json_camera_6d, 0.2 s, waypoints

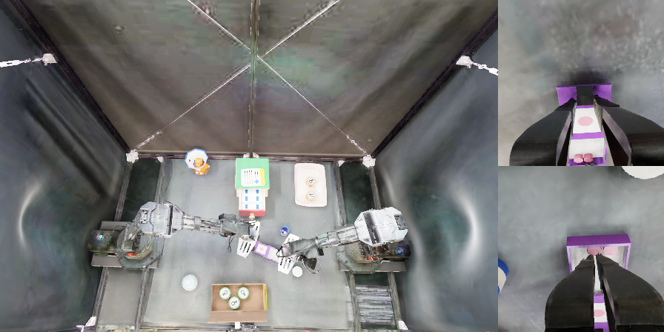R 141 380 1183, -8 41 91, -37 83 -41, 0. L 19 338 1200, 14 48 86, 37 -83 40, 14. Camera 1258, 1 -43 -90
{"right": {"position": [0.141, 0.380, 1.183], "rotation": [0.926, 0.368, -0.084, -0.368, 0.834, -0.411], "gripper": 0.000}, "left": {"position": [0.019, 0.338, 1.200], "rotation": [-0.916, -0.266, 0.299, 0.375, -0.834, 0.405], "gripper": 0.014}}

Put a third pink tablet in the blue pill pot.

{"right": {"position": [0.142, 0.382, 1.189], "rotation": [0.926, 0.368, -0.087, -0.371, 0.835, -0.407], "gripper": 0.000}, "left": {"position": [0.019, 0.338, 1.200], "rotation": [-0.916, -0.266, 0.299, 0.375, -0.834, 0.405], "gripper": 0.000}}
